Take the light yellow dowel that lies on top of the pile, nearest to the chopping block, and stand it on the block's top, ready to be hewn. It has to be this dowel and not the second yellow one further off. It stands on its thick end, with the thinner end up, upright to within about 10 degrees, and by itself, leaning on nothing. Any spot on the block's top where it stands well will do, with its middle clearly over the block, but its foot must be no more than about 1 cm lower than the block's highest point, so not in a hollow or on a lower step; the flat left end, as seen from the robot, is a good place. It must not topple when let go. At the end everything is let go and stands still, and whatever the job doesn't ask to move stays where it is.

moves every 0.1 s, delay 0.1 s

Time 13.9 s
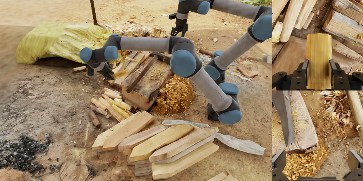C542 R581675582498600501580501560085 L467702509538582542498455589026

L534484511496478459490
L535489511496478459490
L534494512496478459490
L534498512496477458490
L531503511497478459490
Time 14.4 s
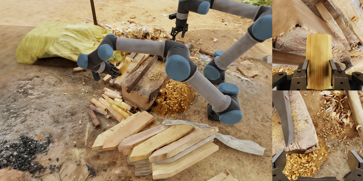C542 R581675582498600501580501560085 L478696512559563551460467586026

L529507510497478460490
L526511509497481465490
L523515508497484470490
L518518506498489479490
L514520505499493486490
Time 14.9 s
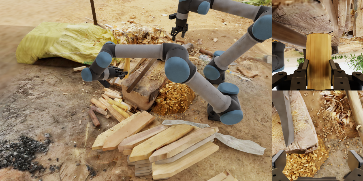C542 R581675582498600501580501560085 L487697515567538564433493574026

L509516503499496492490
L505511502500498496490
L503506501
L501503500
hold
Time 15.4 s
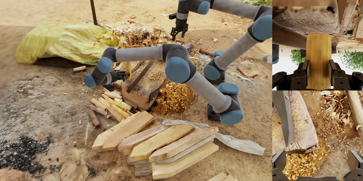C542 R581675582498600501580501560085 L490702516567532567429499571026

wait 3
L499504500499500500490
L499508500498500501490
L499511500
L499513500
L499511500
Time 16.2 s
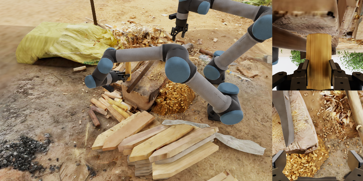C542 R581675582498600501580501560085 L490703516566533567429500570026

L500509501
L500507501
L500507501
L500505501
L501505501
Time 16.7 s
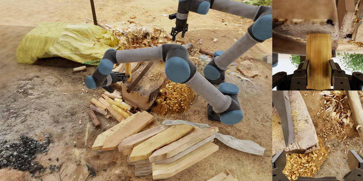C542 R581675582498600501580501560085 L490705516566534567429500570026

L501504501
L501504501
L501503500
L500503501
L500502501
hold
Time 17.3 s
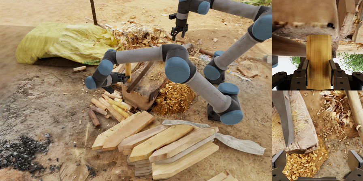C542 R581675582498600501580501560085 L490706516566534567429500570026

hold
L500500501499500500514
hold
L500500501499500500512
L500500501500500500512
L499499499500500500529
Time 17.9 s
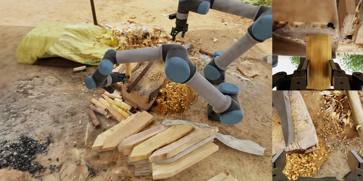C542 R581675582498600501580501560085 L490706516566534567429501570033

L498498498500500500516
L492493492500500500521
L486488486500500500522
L477481477500500500513
L471475469
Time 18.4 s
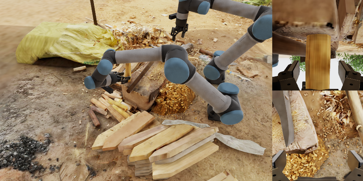C542 R581675582498600501580501560085 L488705515566534567429501570057

L469472467
L469471466
L475475472
L481480477
L488487484
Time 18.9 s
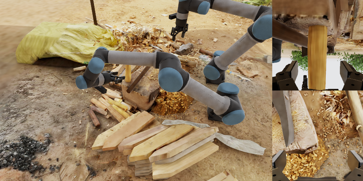C542 R581675582498600501580501560085 L480699507567534566429502570060

L493492490
L496495493
L498497495
L498497496
L499498497
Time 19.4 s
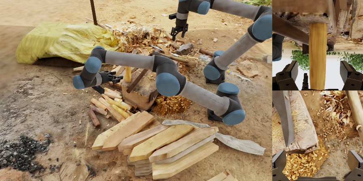C542 R581675582498600501580501560085 L478696504567534566429502570060

L499498497
L499499498
hold
hold
hold
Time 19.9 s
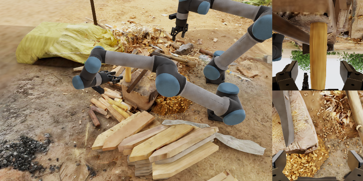C542 R581675582498600501580501560085 L477695503566534567429501570060

hold
hold
hold
hold
hold
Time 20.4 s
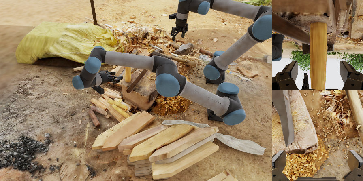C542 R581675582498600501580501560085 L477695503566534567429501570060

hold
hold
hold
hold
hold
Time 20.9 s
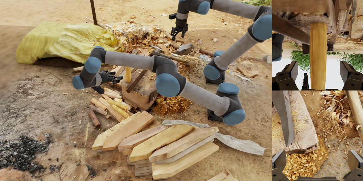C542 R581675582498600501580501560085 L477695503566534567429501570060

hold
hold
hold
hold
hold
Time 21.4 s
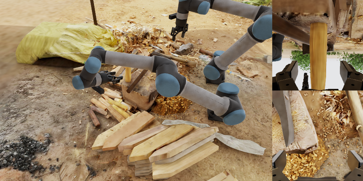C542 R581675582498600501580501560085 L477695503566534567429501570060

done
